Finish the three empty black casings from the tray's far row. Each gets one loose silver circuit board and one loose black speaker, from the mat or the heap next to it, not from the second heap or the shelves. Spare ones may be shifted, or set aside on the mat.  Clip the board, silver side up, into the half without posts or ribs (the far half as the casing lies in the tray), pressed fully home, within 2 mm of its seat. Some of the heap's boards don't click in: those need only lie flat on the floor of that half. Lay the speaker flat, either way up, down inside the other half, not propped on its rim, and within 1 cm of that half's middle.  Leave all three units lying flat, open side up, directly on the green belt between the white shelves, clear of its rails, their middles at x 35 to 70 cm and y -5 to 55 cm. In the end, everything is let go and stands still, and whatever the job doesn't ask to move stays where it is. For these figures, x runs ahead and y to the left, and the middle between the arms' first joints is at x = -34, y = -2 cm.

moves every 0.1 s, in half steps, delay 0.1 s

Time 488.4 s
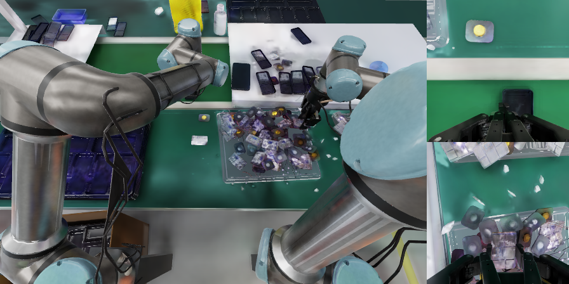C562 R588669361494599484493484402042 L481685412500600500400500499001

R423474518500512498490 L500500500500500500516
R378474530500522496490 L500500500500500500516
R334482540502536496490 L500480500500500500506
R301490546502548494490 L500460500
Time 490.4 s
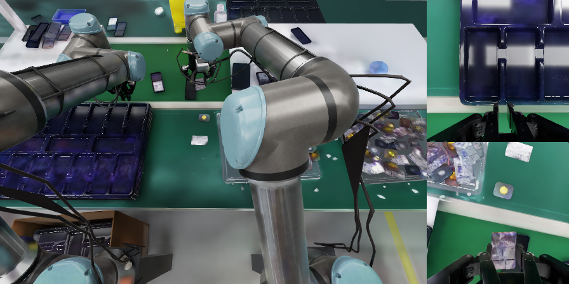C562 R484666411498600499402498482042 L408668388500600500400500499017

R439596591502534496490 L279498427
R463596554500522498490 L279498427
R481576529500512498490 L279500425
R489558513 L279500425
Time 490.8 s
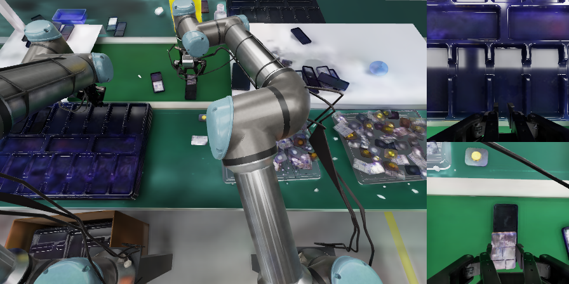C562 R476675423500600500400500497042 L384668381500600500400500499017

R494538508 L279500425
R496526504 L277500425
R498516502 L295504432
R498510502 L311504437
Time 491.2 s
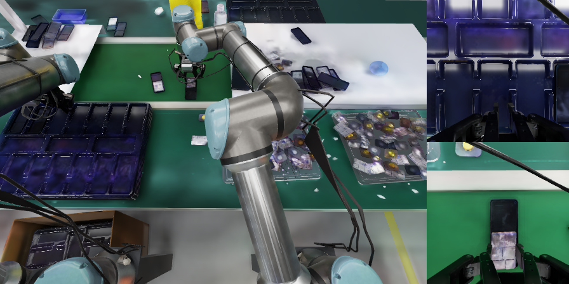C562 R475682425500600500400500500042 L355668371500600500400500499017

R498506500 L350504448
R498504500 L382504458
L417504470
L443504479
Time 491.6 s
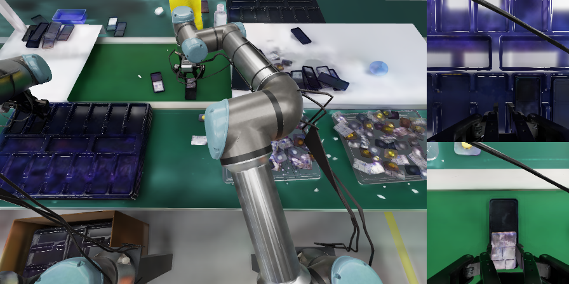C562 R475682425500600500400500500042 L335668365500600500400500499017

L463504488
L476504493
L486504495
L492504498
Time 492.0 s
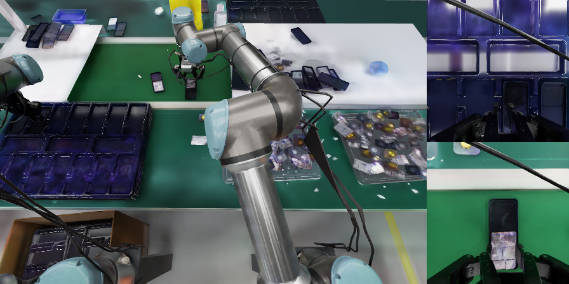C562 R474683425500600500400500500042 L330668363500600500400500499017

L494502498
L496502498
hold
hold
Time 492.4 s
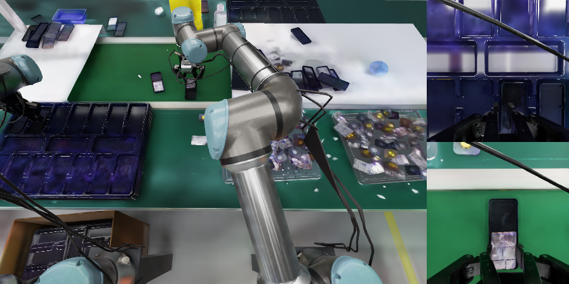C562 R474683425500600500400500500042 L329669363500600500400500499017

hold
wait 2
R502498500500500500514 L502516500
R502498500500500500508 L502532500
R502494500500500500508 L502542500
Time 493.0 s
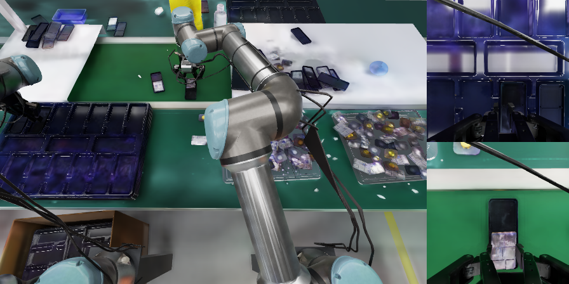C562 R474683425500600500400500500042 L329669363500600500400500499017

R500488500500500500508 L502548500
R500488500500500500508 L502542500
R500488500 L502534500
R500490502 L502526500
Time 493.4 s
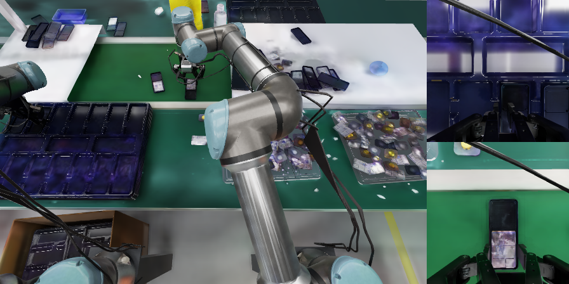C562 R474682425500600499400500500050 L329674363500600500400500499017

R500494502 L502518500
R500494502 L502512500
R500496502 L502508500
R500496500 L502504500
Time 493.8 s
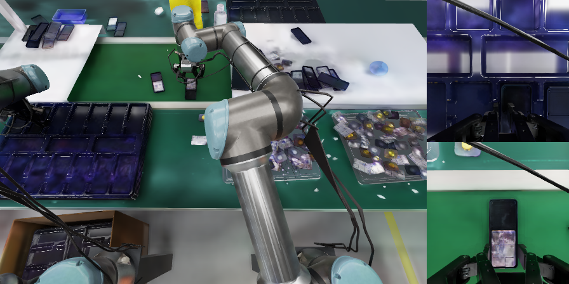C562 R474682425500600499400500500050 L329677363500600500400500499017

hold
hold
hold
hold
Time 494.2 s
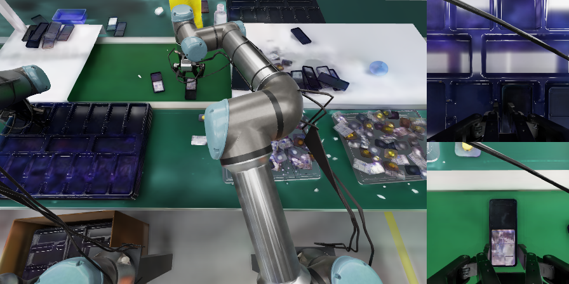C562 R474681425500600500400500500050 L329677363500600500400500499017

hold
hold
R500502500500500500469 L500498500500500500483
R500502500500500500469 L500498498500500500483
R500500500500500500469 L500498500500500500483
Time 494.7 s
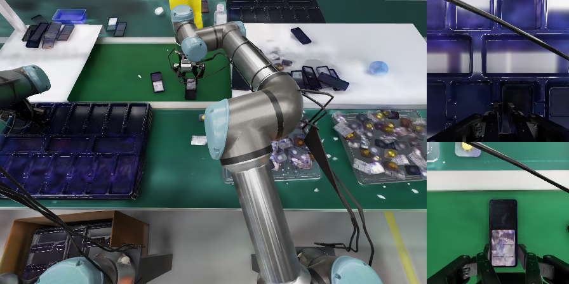C562 R474681425500600500400500500050 L329677363500600500400500499017

hold
R500504500500500500480 L500498500500500500494
R500508500500500500495
R500514500 L500484500
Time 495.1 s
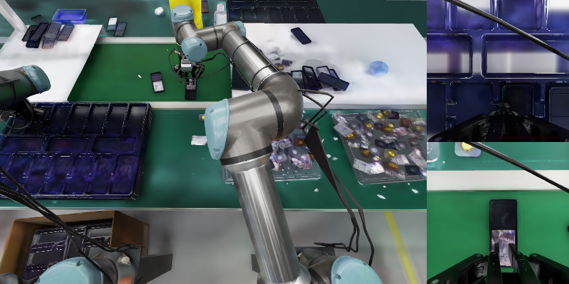C562 R474681425500600500400500500019 L329677363500600500400500499001

R500518500 L500472500
R500518500 L500454502
R500520500 L500440502
R500516500 L500446502
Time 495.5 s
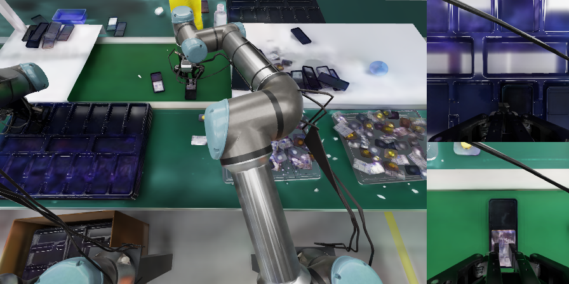C562 R474682425500600500400500500019 L329674362500600500400500499001

R500514500 L500458502
R502510500 L500472502
R502508500 L500484502
R500506500 L500492502
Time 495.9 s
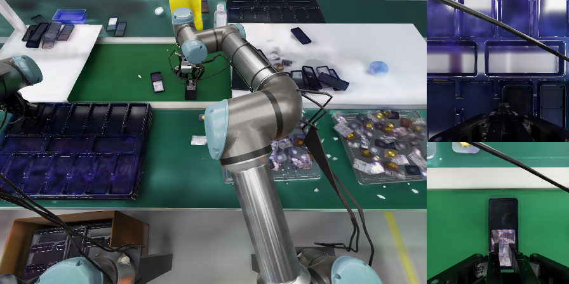C562 R474683425500600500400500500019 L329669363500600500400500499001

R500506500 L500496502
R500504500
hold
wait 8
R500482498500500500529 L520500503
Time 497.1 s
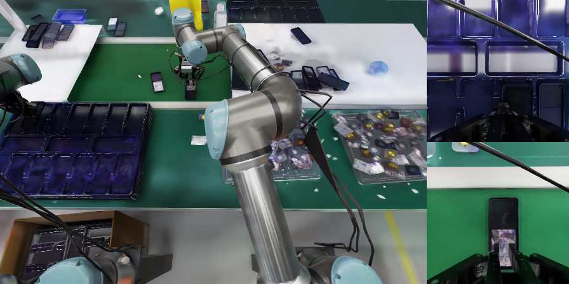C562 R474684425500600500400500500019 L329668363500600500400500499001

R500460498500500500529 L540500504
R511416483500496500529 L588498510
R520372467502492500529 L629494514
R548376420504486502519 L671494523
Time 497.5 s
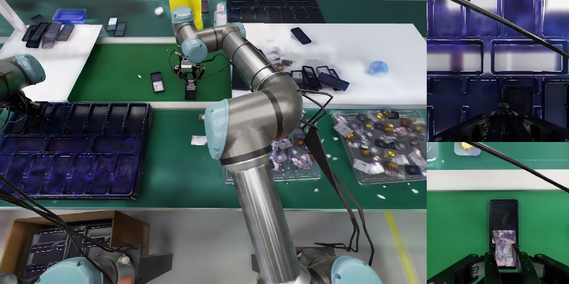C562 R475681425500600499400500500037 L334668364500600500400500499001

R574402376504480502500 L699492526
R598434339506476502500 L717494535
R613460313506474502500 L724494541
R630478306506470502500 L726496551
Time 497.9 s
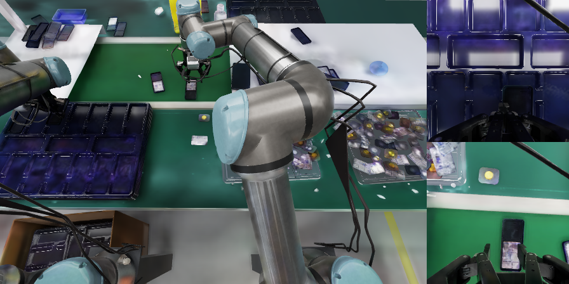C562 R482668413500600501400500492049 L357667367500600500400500499001

R644488307506468502500 L727498557
R665492326506468502500 L727498565
R682494345506466504500 L725500569
R701496374506468504500 L725500571
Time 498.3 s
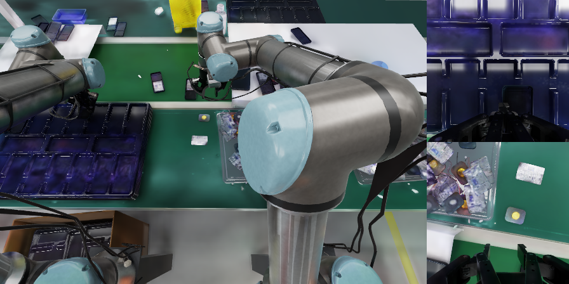C562 R500667390499600503402499480049 L384667374500600500400500499001

R713496396508468504500 L725500573
R722496417508468502500 L725502573
R728496429508470502500 L727502573
R715504441506474502500 L727502573
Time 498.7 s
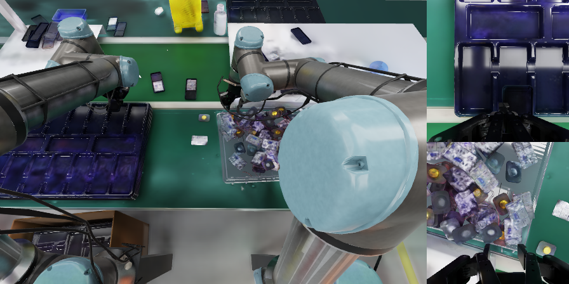C562 R525667377496600505406498467049 L411666383500600500400500499001

R703512448504478502500 L727502573
R664516458504482502500 L727502573
R630518468502488500500 L725502573
R589516476502492500500 L725502573
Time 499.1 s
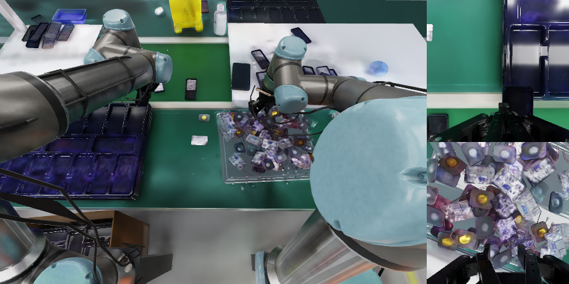C562 R549668371495600506410498457049 L438666393500600500400500499001

R561512485 L725504573
R539508490 L725504573
R524504493 L725504573
R514500497 L723514573
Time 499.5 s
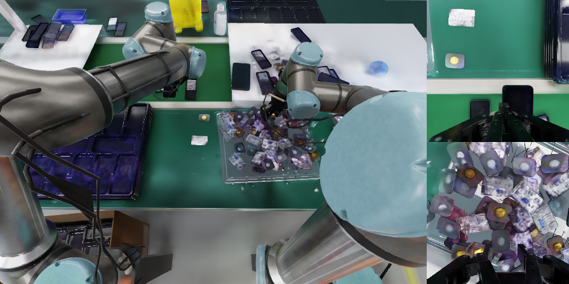C562 R558670369495600507411498455049 L465666402500600500400500499001

R508498498 L721526571
R504498498 L683562559
L644596545
L595602529
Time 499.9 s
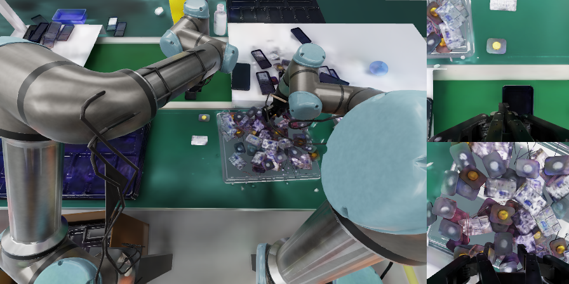C562 R560671369495600507411498455049 L490669411500600500400500499001

L555598517
L530578507
L514558503
L506540500
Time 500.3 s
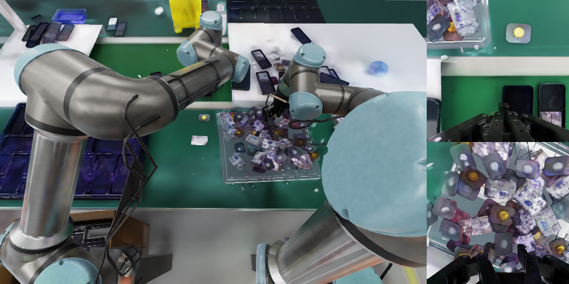C562 R560670368495600507411498455049 L499680414500600500400500499001

L502528498
L500520498
L500512498
L500508498
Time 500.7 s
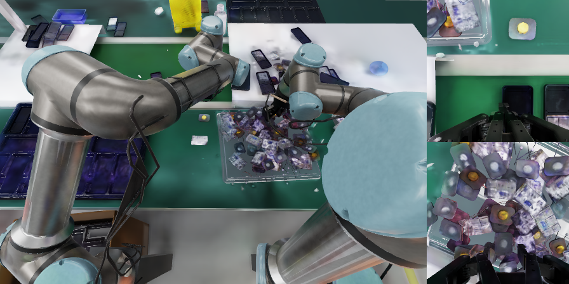C562 R560670368495600507411498455049 L500684414500600500400500499001

L500506498
L500506498
L500506498
L500504498
hold
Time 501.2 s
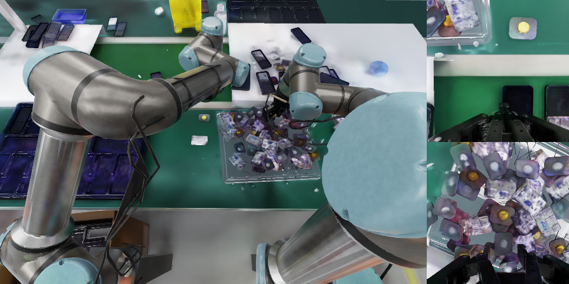C562 R560670368495600507411498455049 L500684414500600500400500499001

hold
hold
hold
R498516500494500498500 L500498500500500500516
R496530500490500496500 L500498500500500500516
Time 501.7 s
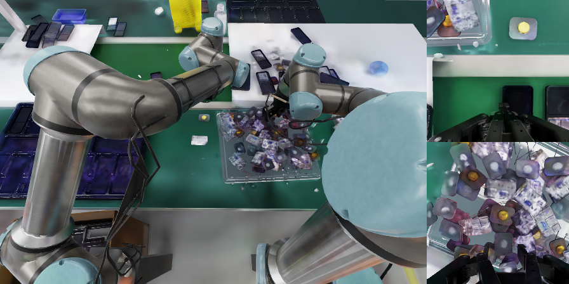C562 R560670368495600507411498455049 L500685413500600500400500499001

R496540500488500495500 L500498500500500500516
R496546500488500495500 L500498502500500500516
R498540500492500496500 L500478502500500500506
R498534500 L500456502
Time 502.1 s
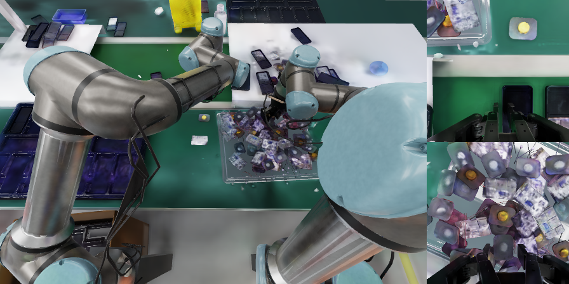C562 R559674368496600503411498455049 L500685413500600500400500499017

R498524500 L476416495
R500516502 L454380490
R500510500 L399392475
R500506500 L350416462
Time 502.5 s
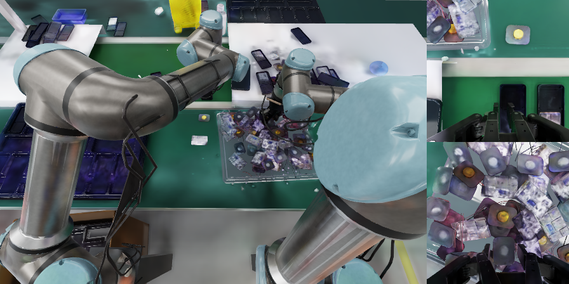C562 R559678369497600501411498455049 L498677413500600499400500499017

L312448451
L289470443
L277484441
L271490439
